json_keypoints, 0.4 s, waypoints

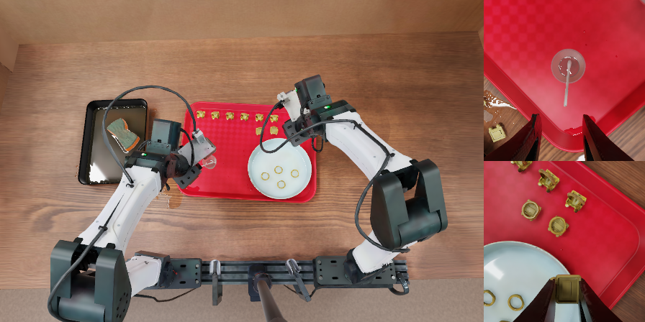R 372 -107 99, 29 21 -93, 52 -85 -3, 19. L 277 169 98, 29 -22 -93, -76 -65 -8, 35. Camera 15 30 928, 31 1 -95, -2 -100 -1
{"right": {"points": [337.1, -132.2, 211.0, 361.7, -90.8, 99.3, 381.9, -124.0, 98.2]}, "left": {"points": [242.4, 196.1, 209.5, 256.1, 151.6, 95.5, 297.5, 187.1, 99.8]}}

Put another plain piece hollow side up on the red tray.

{"right": {"points": [372.8, -17.3, 202.3, 398.7, 19.5, 89.9, 416.4, -7.6, 89.8]}, "left": {"points": [242.6, 195.8, 209.6, 256.0, 151.1, 95.6, 298.0, 187.1, 99.9]}}
